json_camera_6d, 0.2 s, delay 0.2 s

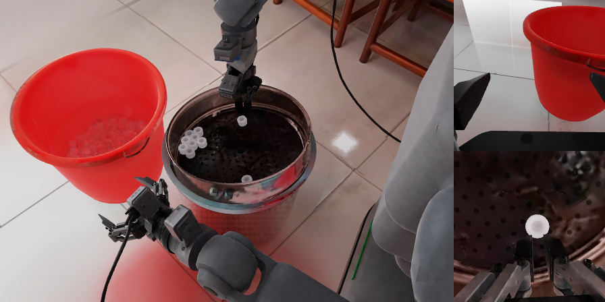R 43 -88 1003, 7 72 69, -91 -22 34, 12. L -222 91 810, -76 -31 57, 60 -68 42, 101. Camera 1078, 0 -57 -82
{"right": {"position": [0.043, -0.088, 1.003], "rotation": [-0.398, 0.652, -0.645, -0.915, -0.224, 0.337], "gripper": 0.012}, "left": {"position": [-0.222, 0.091, 0.810], "rotation": [-0.259, -0.663, -0.702, 0.599, -0.680, 0.422], "gripper": 0.101}}

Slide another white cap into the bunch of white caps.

{"right": {"position": [0.033, -0.078, 0.997], "rotation": [-0.524, 0.547, -0.653, -0.852, -0.320, 0.415], "gripper": 0.012}, "left": {"position": [-0.222, 0.091, 0.810], "rotation": [-0.259, -0.663, -0.702, 0.599, -0.680, 0.422], "gripper": 0.101}}
